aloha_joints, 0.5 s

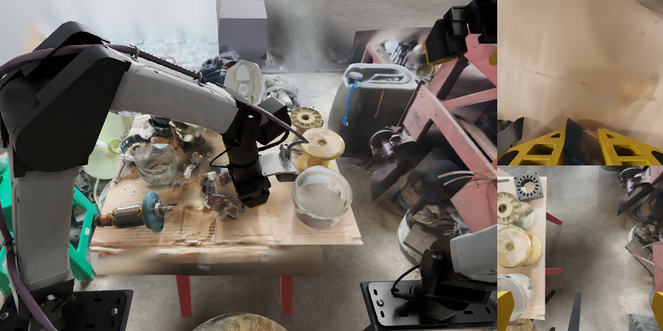R joints -12 77 99 -84 -6 -10, 275 -351 321, 48 1 -88, 1 -100 -1, 94. L joints -53 116 78 -43 6 21, 230 -20 22, 1 -17 -98, -96 -26 3, 18. Camera -150 11 551, 67 -3 -75, -4 -100 1
[-0.931, 2.029, 1.359, -0.752, 0.101, 0.368, 0.19, -0.212, 1.343, 1.720, -1.463, -0.105, -0.182, 1.00]

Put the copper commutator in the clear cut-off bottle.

[-0.781, 1.861, 1.548, -1.125, 0.107, 0.703, 0.12, -0.212, 1.343, 1.720, -1.463, -0.105, -0.182, 1.00]
